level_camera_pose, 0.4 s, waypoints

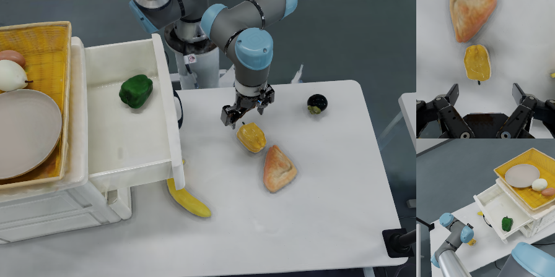R 72 852 498, -1 100 0, -88 -1 -48, 88. Camera 984, -4 89 46, 100 4 0
R518713375499600500412499452088

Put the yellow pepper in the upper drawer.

R524740374500600501420500440088
